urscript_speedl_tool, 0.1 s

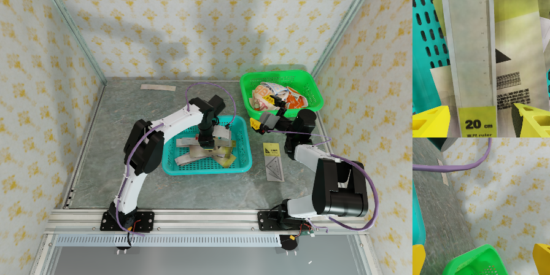R 211 646 497, -72 6 69, 37 -80 46, 93. L 21 799 440, 18 98 0, -9 1 -100, 50. Camera 855, 0 87 50, 100 0 0

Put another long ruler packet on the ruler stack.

speedl(in_tool([0.000, 0.000, 0.000, 0.00, 0.00, 0.00]), a=5) # right
rq_move(1) # right
speedl(in_tool([-0.001, -0.003, -0.003, 0.00, 0.00, 0.00]), a=5) # left
rq_move(121) # left
